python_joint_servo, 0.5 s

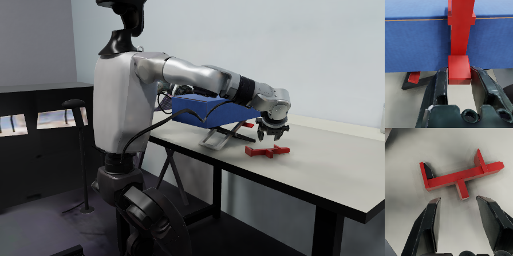R joints -24 -81 33 37 49 -5 65, 272 -324 66, 46 49 -74, 76 -65 4, 38. L joints -39 38 -20 -7 -31 29 -62, 270 -6 132, 1 -95 -30, -100 -1 0, 22. Camera -491 -902 317, 62 75 -23, 77 -64 0
right.servo_j([-0.423, -1.418, 0.571, 0.651, 0.853, -0.086, 1.127])
right.gripper.move(0.038)
left.servo_j([-0.684, 0.664, -0.342, -0.118, -0.549, 0.509, -1.089])
left.gripper.move(0.022)

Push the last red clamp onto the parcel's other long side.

right.servo_j([-0.444, -1.399, 0.592, 0.692, 0.855, 0.015, 1.114])
right.gripper.move(0.037)
left.gripper.move(0.000)
